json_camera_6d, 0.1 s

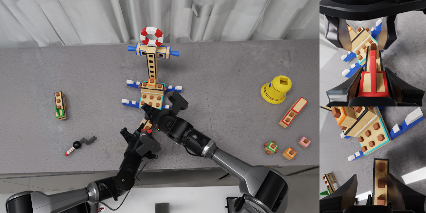R -29 38 831, -36 -12 92, 69 64 36, 50. L -55 86 838, 26 -60 76, 67 68 31, 31. Camera 888, -2 -42 -91
{"right": {"position": [-0.029, 0.038, 0.831], "rotation": [0.631, -0.762, 0.147, 0.685, 0.636, 0.355], "gripper": 0.050}, "left": {"position": [-0.055, 0.086, 0.838], "rotation": [0.698, -0.425, -0.576, 0.667, 0.677, 0.309], "gripper": 0.031}}

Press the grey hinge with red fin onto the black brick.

{"right": {"position": [-0.030, 0.039, 0.830], "rotation": [0.628, -0.763, 0.150, 0.686, 0.635, 0.355], "gripper": 0.049}, "left": {"position": [-0.070, 0.078, 0.836], "rotation": [0.699, -0.444, -0.560, 0.688, 0.631, 0.359], "gripper": 0.000}}
